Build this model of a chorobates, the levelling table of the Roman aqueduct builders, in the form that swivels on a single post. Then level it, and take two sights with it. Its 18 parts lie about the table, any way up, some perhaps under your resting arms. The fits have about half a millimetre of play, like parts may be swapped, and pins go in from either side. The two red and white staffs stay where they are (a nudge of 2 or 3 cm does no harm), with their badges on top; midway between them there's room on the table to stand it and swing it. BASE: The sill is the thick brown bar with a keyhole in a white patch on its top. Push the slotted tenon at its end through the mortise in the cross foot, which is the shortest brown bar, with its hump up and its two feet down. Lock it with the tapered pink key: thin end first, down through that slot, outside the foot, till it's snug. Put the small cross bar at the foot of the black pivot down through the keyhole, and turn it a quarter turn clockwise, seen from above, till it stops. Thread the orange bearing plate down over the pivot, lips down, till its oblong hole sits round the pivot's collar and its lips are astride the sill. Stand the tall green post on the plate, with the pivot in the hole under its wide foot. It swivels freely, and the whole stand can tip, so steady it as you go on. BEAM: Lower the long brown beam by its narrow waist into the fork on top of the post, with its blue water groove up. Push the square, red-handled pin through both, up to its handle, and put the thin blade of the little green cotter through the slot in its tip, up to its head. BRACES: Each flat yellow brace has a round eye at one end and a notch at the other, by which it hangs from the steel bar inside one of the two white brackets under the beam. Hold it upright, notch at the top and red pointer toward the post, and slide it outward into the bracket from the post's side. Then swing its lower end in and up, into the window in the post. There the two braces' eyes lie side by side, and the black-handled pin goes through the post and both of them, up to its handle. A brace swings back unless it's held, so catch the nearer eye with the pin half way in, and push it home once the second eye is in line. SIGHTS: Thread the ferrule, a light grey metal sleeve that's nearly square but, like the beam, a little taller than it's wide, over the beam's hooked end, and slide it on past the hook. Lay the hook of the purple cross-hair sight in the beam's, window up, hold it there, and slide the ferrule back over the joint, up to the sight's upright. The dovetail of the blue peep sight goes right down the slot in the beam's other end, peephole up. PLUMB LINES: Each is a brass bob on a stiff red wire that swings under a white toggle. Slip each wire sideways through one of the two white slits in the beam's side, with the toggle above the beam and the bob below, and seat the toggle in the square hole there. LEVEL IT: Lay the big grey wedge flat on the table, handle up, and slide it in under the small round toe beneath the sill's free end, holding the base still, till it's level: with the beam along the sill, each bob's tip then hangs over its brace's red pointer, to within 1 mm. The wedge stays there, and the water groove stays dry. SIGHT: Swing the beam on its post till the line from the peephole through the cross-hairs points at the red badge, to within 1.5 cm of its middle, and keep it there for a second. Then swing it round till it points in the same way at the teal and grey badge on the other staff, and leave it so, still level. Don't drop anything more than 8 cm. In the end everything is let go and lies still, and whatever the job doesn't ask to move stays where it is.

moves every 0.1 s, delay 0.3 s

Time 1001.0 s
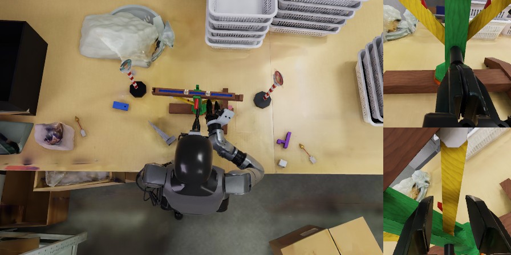C578 R525797351493520598575566492034e566797279 L510812335509502600599494491000e463808272

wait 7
L500500497
L500500494
L500500491
L500498490
L500498490
L500498492
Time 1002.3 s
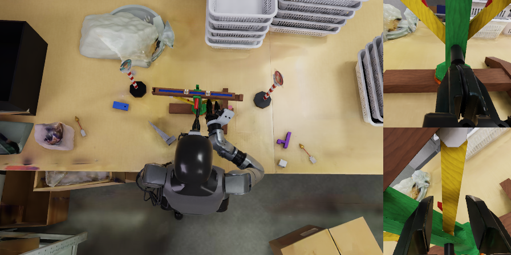C578 R525797351493520598575566492034e566797279 L510813335509503600599494491000e463808272

L500498495
L499497497
L499497498
L499498498
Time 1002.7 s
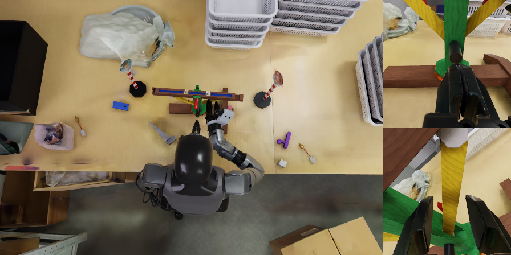C578 R525797351493520598575566492034e566797279 L510813332509503600599494491000e462808270

L500498498
L500498498
L500498498
L500498498
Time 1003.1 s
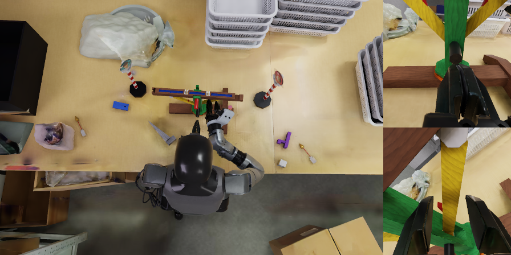C578 R525797351493520598575566492034e566797279 L510813332509503600599494491000e462808270

L500498498
L499499499
hold
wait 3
L494495500500500499540
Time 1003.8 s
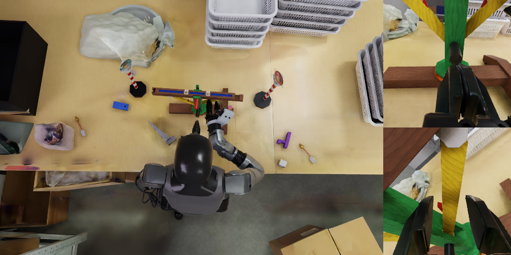C578 R525797351493520598575566492034e566797279 L510812332509502600599494491000e462808270

L488491500500501498540
L478484501499503496540
L472480503498504494529
L465481503498504493516
L462486502498503493506
L458490502496498491500e470479483
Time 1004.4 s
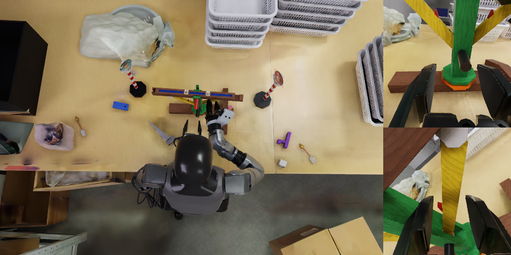C578 R525797351493520598575566492034e566797279 L504808331511501599599492489049e456806269

L457493503494494490500e477480482
L451499505489485489500
L446505506485479489500
L443513506482474489500
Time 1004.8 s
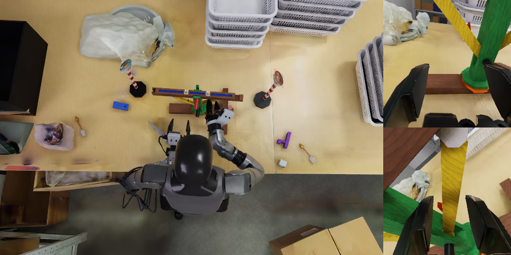C578 R525797351493520598575566492034e566797279 L491805331513505599598485488059e443799265

L441518506481473490500
L442522507481472491500e499499498
L441523508481471492500e501502502
L442524510482471494500
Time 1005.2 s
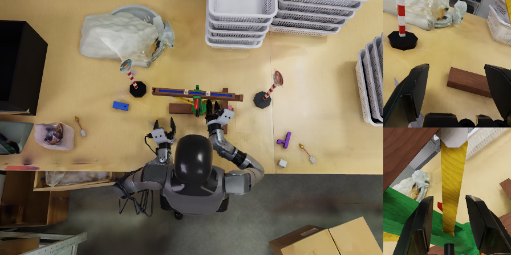C578 R525797351493520598575566492034e566797279 L473808332491523597595473515060e439794262

L442525512481471496500
L443524515481469496500
L444523515481469496500
L446519518482468496500e512508539
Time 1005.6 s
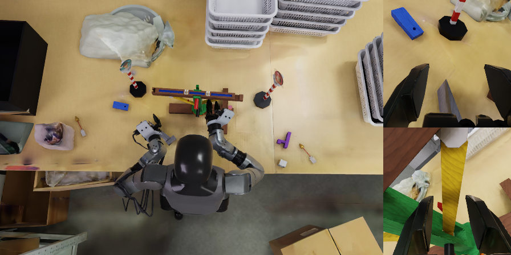C578 R525797351493520598575566492034e566797279 L454815335464545582581472551060e439795264

L448515519482468497500e515506544
L454510519484470498500
L457506517486473499500
L467503514489478498500
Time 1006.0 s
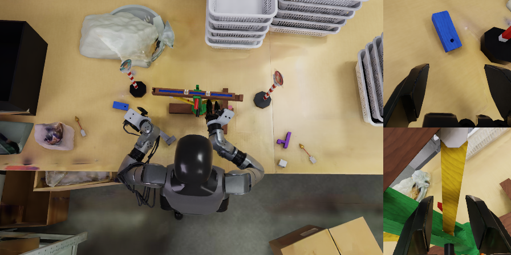C578 R525797351493520598575566492034e566797279 L437821343442561555556481580060e442797277

L474501511491482498500
L480500508493486499500
L484500506495488499500
L488499505496491499500
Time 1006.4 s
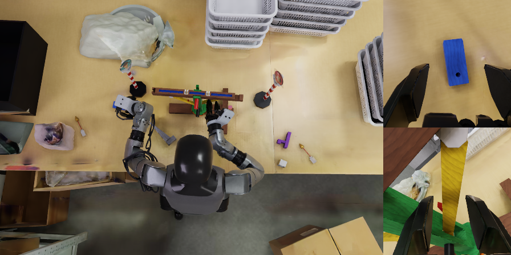C578 R525797351493520598575566492034e566797279 L425822351431566528531492595060e447795292

L491499505497493499500
L493498504499496500500
L495498503499497500500
L496497503
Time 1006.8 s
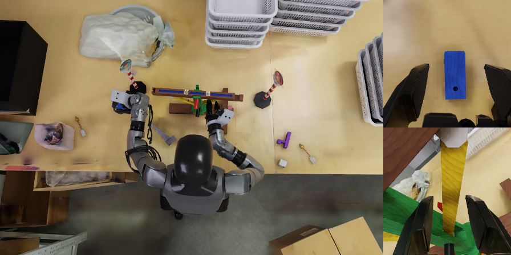C578 R525797351493520598575566492034e566797279 L421822353429569515518498598060e449791300

L498496503
L499497502
L499497502
L499496503
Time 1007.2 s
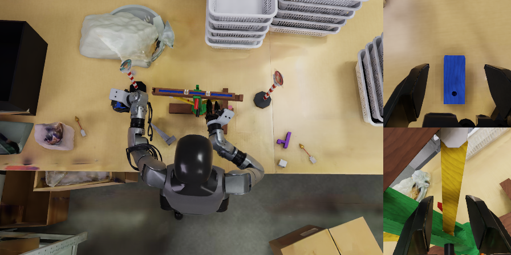C578 R525797351493520598575566492034e566797279 L419822354428569511515500599060e450790302

L499496503
L499497502
L499497502
L499496503
L499497503
L499497502
L499496503
L499496503
L499496503
L496502503502499500494
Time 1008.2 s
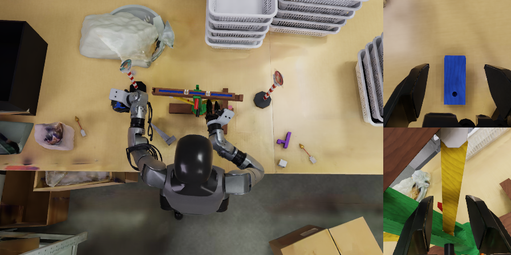C578 R525797351493520598575566492034e566797279 L419822354428569511515500599060e451790302

L492509503502499500494
L490514503
L489516502
L491513503
L492510503
L494506503
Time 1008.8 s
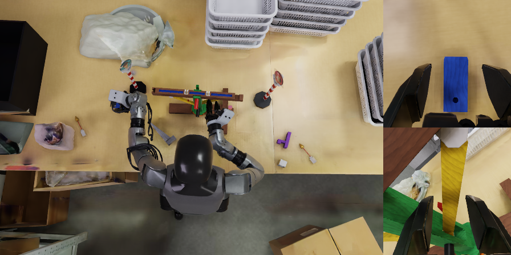C578 R525797351493520598575566492034e566797279 L417827354428569511515500599054e451790302

L495504502
L497501502
L498498503
L499497504
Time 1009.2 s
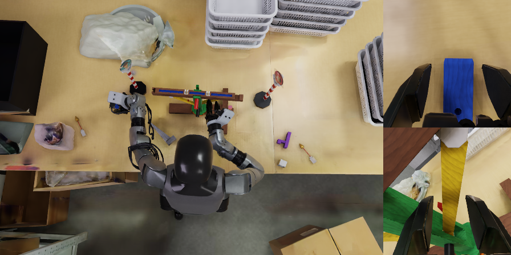C578 R525797351493520598575566492034e566797279 L415831354428569511515500599054e453790303

L499496503
L499496503
L499496503
L499496503
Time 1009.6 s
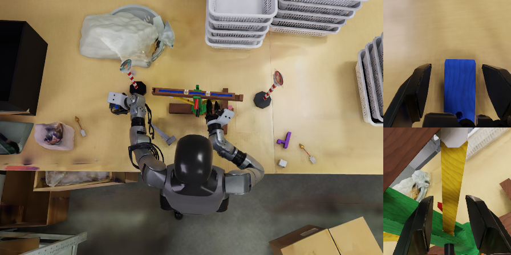C578 R525797351493520598575566492034e566797279 L415832354428569511514500599054e453790304

L499496503
L499496503
L499496503
L499496503
L499496503
L499497502
L499498501
hold
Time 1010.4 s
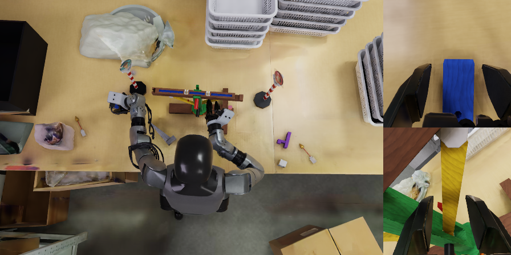C578 R525797351493520598575566492034e566797279 L415832354428569511514499599054e453790304

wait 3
L499500499
L499501498
L499501498
hold
hold
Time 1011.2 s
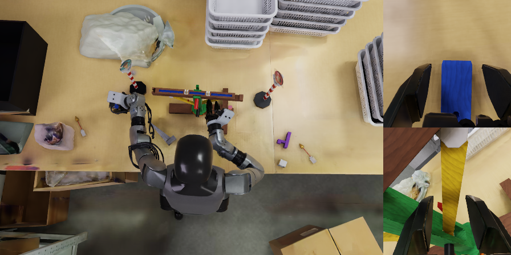C578 R525797351493520598575566492034e566797279 L415832354428569511514499599054e453790304

hold
hold
L501502500
L501503500
L501503499
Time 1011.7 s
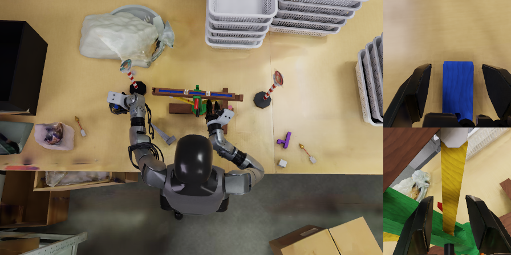C578 R525797351493520598575566492034e566797279 L414832354428569511514499599054e453790304

L502502500
L502502500
L502502500
L502502500
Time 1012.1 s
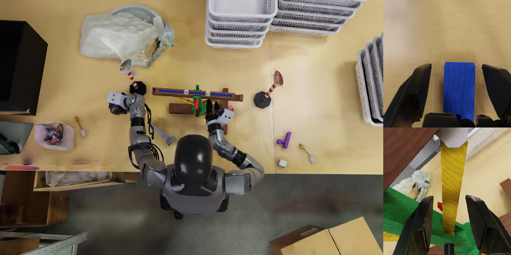C578 R525797351493520598575566492034e566797279 L414832354428569511514498599054e453790304

L502502500
L502502500
L502502500
hold
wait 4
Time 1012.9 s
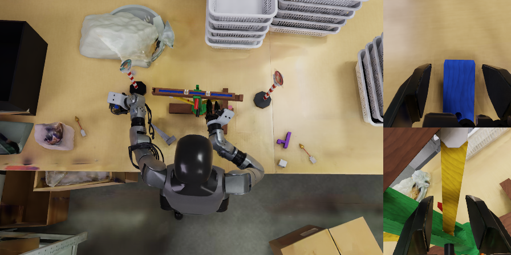C578 R525797351493520598575566492034e566797279 L415832354428569511514499599054e453790304

hold
L500499500500500499460
L500499500500500499460
L500499500500500499460
L499499500501500499471
L499499500501500500471
L499499500500500500471
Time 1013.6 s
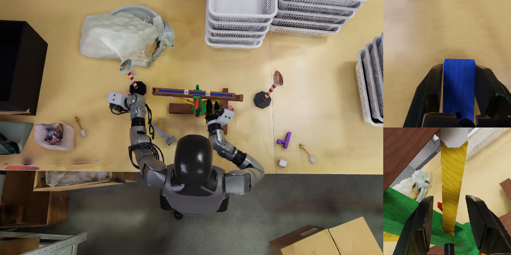C578 R525797351493520598575566492034e566797279 L415833354429569511514499599030e453790304

L499499500
hold
hold
hold
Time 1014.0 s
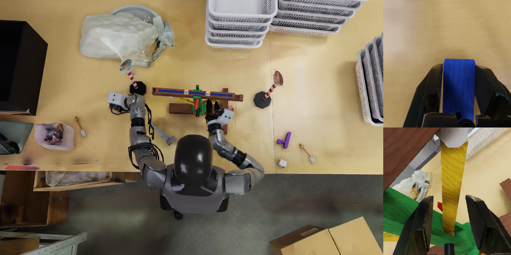C578 R525797351493520598575566492034e566797279 L415833354429569512515498599030e453790303

R501494495 L499492500
R501489491 L499484500
R502481484 L497474501501500502490
R503477480 L493468500501500504490
R510486484 L481460499501499511490
R516498490 L473455498501499516490
R526510494 L468446497501498522490
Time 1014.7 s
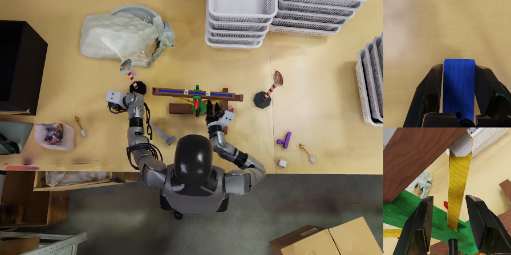C578 R526792347493520598575566492034e567796279 L414826354427568511514499599030e450789303

R530512495 L468439498502499525490
R529510496501500501500 L471434499502499526490
R524507497 L474432499503500527490
R518505499 L480429500504500527490e494490500
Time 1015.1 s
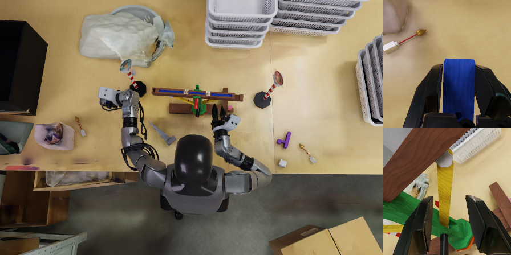C578 R532793343493521598576565492034e573793274 L404810353415552511513500599030e445785302

R516505499 L484428500505500527490e495491501
R512504500 L490427501506501527490
R511505499 L492425500507501528490
R507503500e505493500 L501425502507503528490
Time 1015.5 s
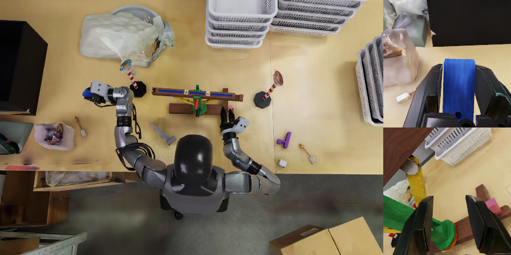C578 R540796342492520598575565493034e579789267 L395787353403522512512501599030e441780301

R505502500e504494501 L507425503508504528490
R502502500 L514427503508505528490e499491503
R502503499 L519429503508505528490e501493504
R502503499 L524429501509506528490
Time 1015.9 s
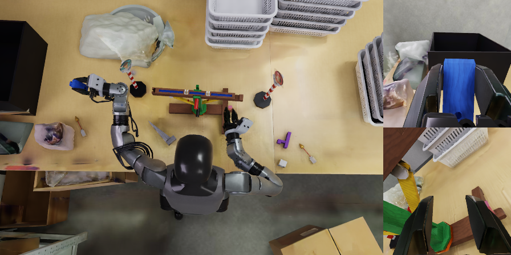C578 R543796342492519598575566493034e580787265 L393761354402489515515497599030e440775302

R502503499 L528431500509507528490
R502503499 L536435500509508528490
R502503499 L542439501509509528490
R502503499 L548443500509511528490
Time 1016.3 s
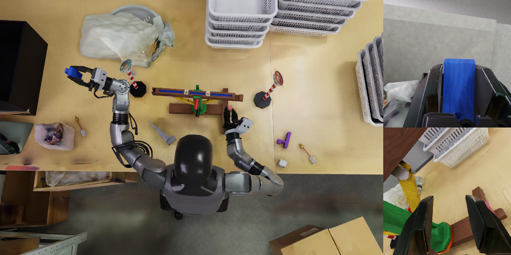C578 R543796342492519598575566493034e580787266 L400736356412456519524494597030e439772303

R502502500 L551446498509511529490
L556452497509512529490e504495505
L559456495509512528490e505495506
L562462492509513528490
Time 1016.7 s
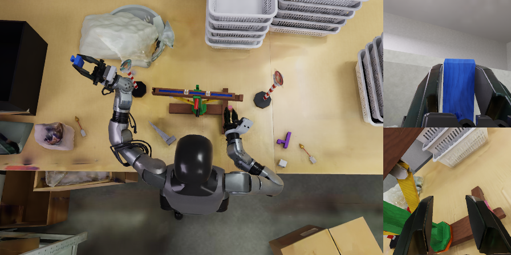C578 R543796342493519598575566493034e581787266 L415715356434428522538494592030e439767304

L564465489509513528490
L567474488508513529490
L569478486508513529490
L570486483507514529490
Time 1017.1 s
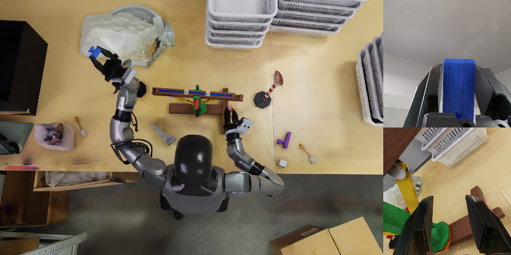C578 R543797342493519598575566492034e581786266 L435700355466409522553500585030e440764306

L570491481507514529490e506499506
L570500479507514529490e507501506
L568503475508513529490
L565508470509513529490
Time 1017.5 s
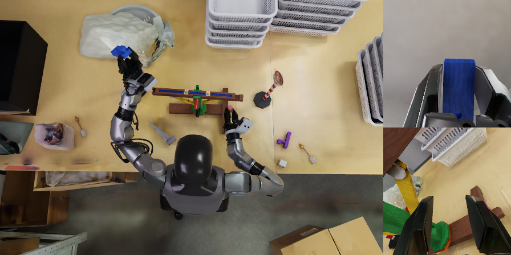C578 R543797342493520598575566492034e581786266 L460693351504401516564515575030e442761307

L566515471508513530490
L561523471507513529490
L559527470508513529490
L555534469508512530490e508500506
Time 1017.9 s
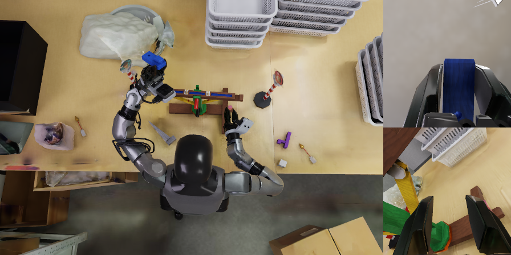C578 R543797342493520598575566492034e581786266 L485694342541409504567533567030e443760309

L551539468508512530490e508501506
L543543466509511530490
L539546466510510529490
L534551467511510530490
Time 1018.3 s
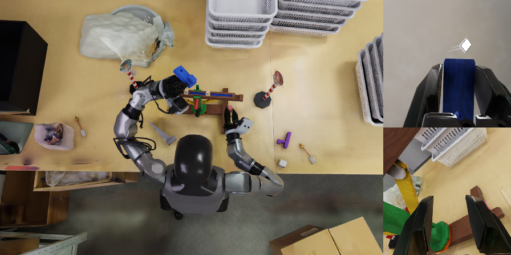C578 R543797342493520598575566492034e581786266 L506706332572432488560552561030e445758310

L529554469511510530490
L522558471512509530490
L517561473512509529490e507503505
L510563476513508529490e507505505
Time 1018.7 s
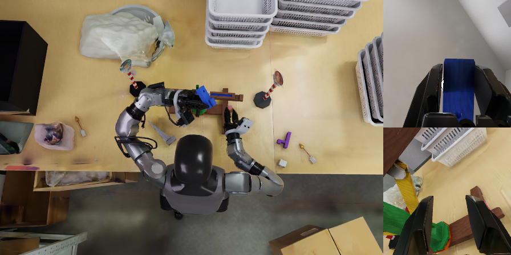C578 R543797342493519598575566492034e581786266 L520723321590465472544565562030e447758311

L504561478514508529490
L497560482515507528490
L494563484515508528490
L489560489515507527490
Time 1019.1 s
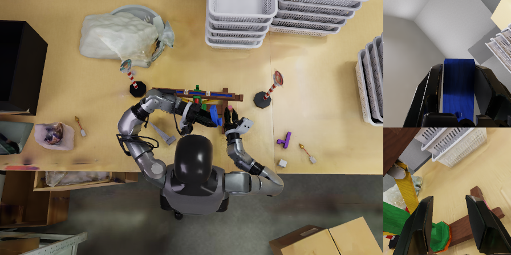C578 R543797342493519598575566492034e581786266 L526746311592505460525569568030e449757313

L485556493516506526490
L484545497514505521490
L486536498511504517490
L489525500508503512490
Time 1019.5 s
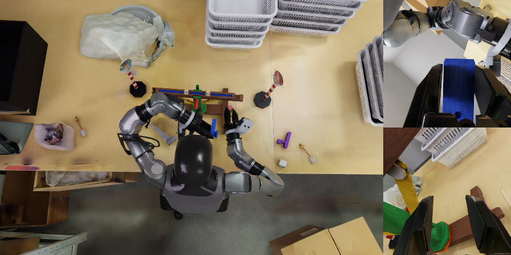C578 R543797342493519598575566492034e581786266 L523768306579544458509561579030e450757313

L491518500507503509490
L494512501505502506490
L496509501504502504490
L498506501503502503490
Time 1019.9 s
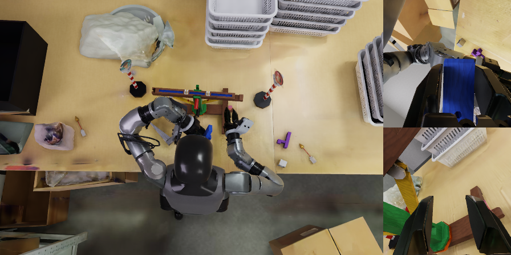C578 R543797342493519598575566492034e581786266 L518781306566565461500551586030e450756313

L499504500502501502490e499492499
Le499492498
L502498500
L503497499
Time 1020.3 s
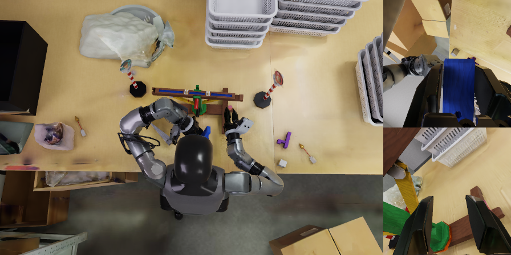C578 R543797342493519598575566492034e581786266 L516785306560571464499547588030e451756313

L503496500
L503496500
L503496500
L503496500
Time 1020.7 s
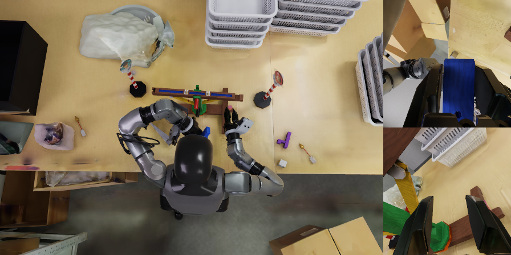C578 R543797342493519598575566492034e581786266 L515786306559572464498546589030e450754313

L503496500
L503496500
L503496500
L503496500
L503496500
L503496500
R498498498501496499513 L503496500
R497496495502493500513 L502496500
R495494491504487501508 L502497499
R492490489506483502500 L502498500
R491487486507479502500 L501498500
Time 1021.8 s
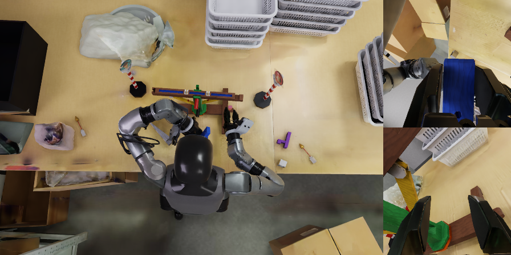C578 R543797341491519598576565494043e582785265 L515786306559572464498546589030e450754313

R489484484508476503500
R489484483508474503500
R489483483509474503500 L501499500
R490484483509474503500 L501499500
